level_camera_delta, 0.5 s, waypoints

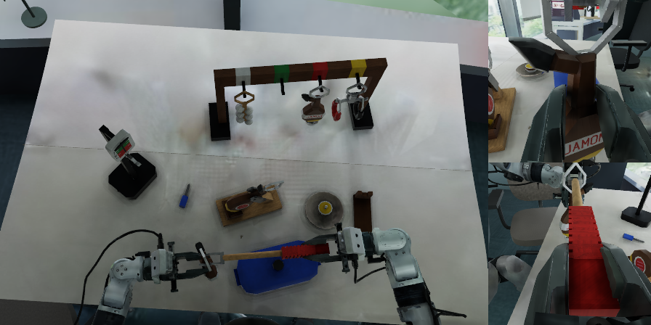R 139 922 168, -98 19 -8, -8 -3 100, 22. L -76 987 151, 100 2 10, 10 1 -100, 22. Camera 1132, 1 93 37, 100 -1 0

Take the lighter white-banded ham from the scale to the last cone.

R500501500500500500478 L500510500500501500521
